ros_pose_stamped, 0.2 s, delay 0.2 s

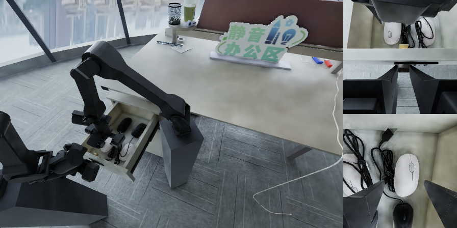R 163 19 -169, 4 15 -99, 67 73 13, 71. L 57 94 -132, 36 -33 -87, -67 -74 0, 16. Camera -266 -167 471, 58 -23 -78, -36 -93 0
right_pose: {position: {x: 0.1628, y: 0.0190, z: -0.1688}, orientation: {x: -0.362, y: -0.929, z: -0.077, w: 0.011}}
right_gripper: {position: 0.0707}
left_pose: {position: {x: 0.0566, y: 0.0937, z: -0.1316}, orientation: {x: 0.903, y: -0.347, z: 0.235, w: 0.090}}
left_gripper: {position: 0.0159}

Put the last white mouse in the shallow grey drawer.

right_pose: {position: {x: 0.1692, y: -0.0087, z: -0.0718}, orientation: {x: -0.363, y: -0.928, z: -0.079, w: 0.011}}
right_gripper: {position: 0.0753}
left_gripper: {position: 0.0000}
